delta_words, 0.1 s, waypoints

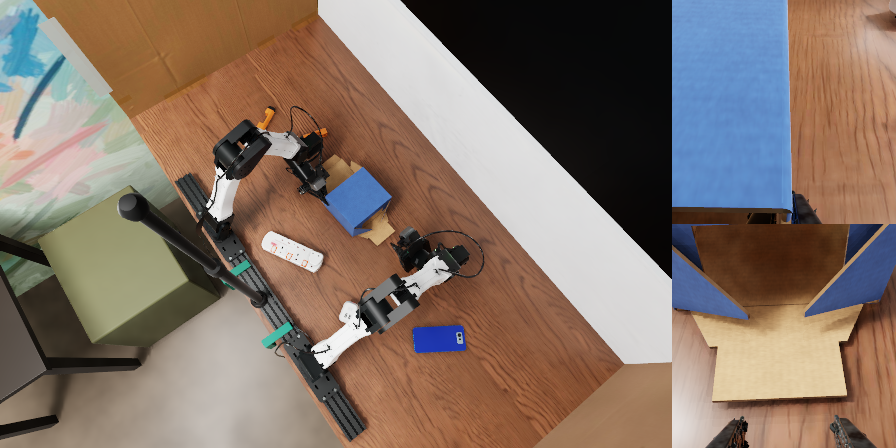R 211 1284 352, -53 52 67, 78 -1 63, 31. L -13 1275 486, 61 34 -72, -76 0 -65, 2. Camera 1349, 1 95 31, 100 -1 0

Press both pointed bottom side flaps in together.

R left 2 down 45 near 3 ccw 1 tipleft 1 close 1 L left 2 down 2 near 5 tipnear 1 cw 1 tipleft 1 close 2
